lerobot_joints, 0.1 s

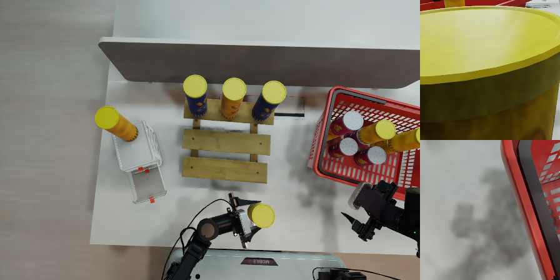R joints 4 87 108 -91 -19 -50, 294 -226 304, 28 35 -89, 83 -55 4, 87. L joints -29 69 26 39 44 5, 244 34 227, 29 -96 -5, -96 -29 1, 67. Camera 315 193 1079, 19 1 -98, 4 -100 -1
{"right_j1.pos": 4.2, "right_j2.pos": 86.8, "right_j3.pos": 108.4, "right_j4.pos": -91.0, "right_j5.pos": -19.2, "right_j6.pos": -49.7, "right_grip.pos": 99, "left_j1.pos": -29.4, "left_j2.pos": 68.6, "left_j3.pos": 26.3, "left_j4.pos": 38.9, "left_j5.pos": 44.1, "left_j6.pos": 4.5, "left_grip.pos": 76}

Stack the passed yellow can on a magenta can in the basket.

{"right_j1.pos": 16.1, "right_j2.pos": 86.2, "right_j3.pos": 107.0, "right_j4.pos": -92.7, "right_j5.pos": -22.4, "right_j6.pos": -54.3, "right_grip.pos": 100, "left_j1.pos": -33.1, "left_j2.pos": 68.7, "left_j3.pos": 28.3, "left_j4.pos": 35.7, "left_j5.pos": 47.3, "left_j6.pos": 6.2, "left_grip.pos": 29}
